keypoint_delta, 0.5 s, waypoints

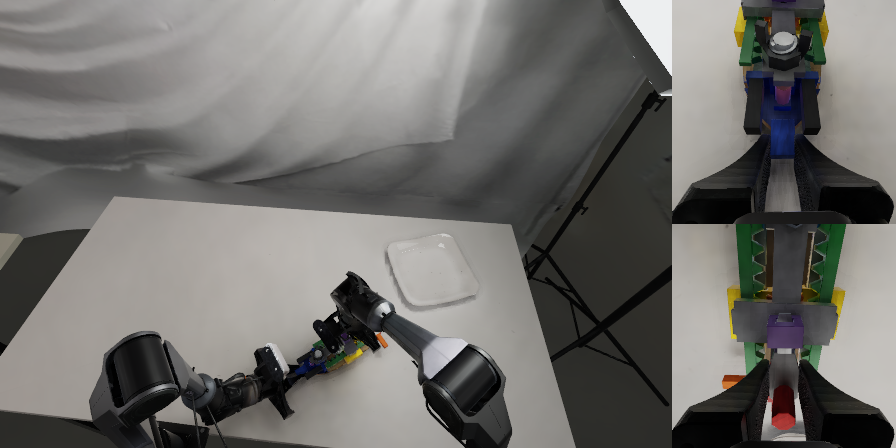R 71 828 352, 11 99 11, -56 -3 83, 21. L -70 891 265, 68 60 42, 52 0 -85, 18. Camera 919, 2 77 64, 100 -3 0

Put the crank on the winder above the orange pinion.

R484505490486501503499502483 L501499501492499512507499488
